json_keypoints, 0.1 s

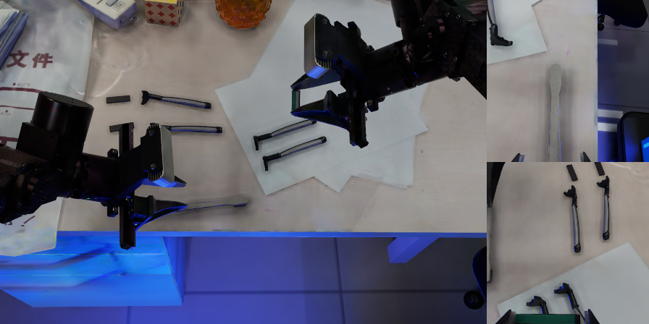R 362 -111 148, 6 76 -64, 100 -7 0, 37. L 266 54 57, 8 -82 -56, -99 -10 0, 28. Camera -1 -1 697, 44 -5 -89, -1 -100 5
{"right": {"points": [354.9, -202.4, 225.4, 333.4, -108.7, 148.0, 390.4, -112.9, 148.3]}, "left": {"points": [256.3, 153.3, 124.5, 242.1, 52.0, 57.4, 290.3, 56.8, 57.4]}}

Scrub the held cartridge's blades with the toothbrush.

{"right": {"points": [354.7, -202.4, 225.3, 351.8, -110.0, 148.1, 371.7, -111.4, 148.2]}, "left": {"points": [257.4, 145.2, 116.0, 243.0, 43.8, 48.8, 291.7, 48.7, 48.8]}}
